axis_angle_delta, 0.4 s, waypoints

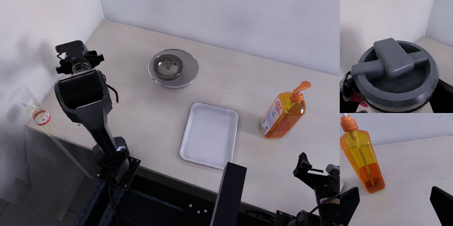R 178 -290 171, 94 4 -34, 0 -99 -13, 100. L 290 580 188, 66 63 -41, 69 -72 0, 79. Camera -201 37 851, 49 18 -85, 35 -94 0

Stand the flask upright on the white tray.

left position: 0.3 -13.6 -1.1; rotation: 0.00 -0.01 -1.00 17.6; gripper: 3.8
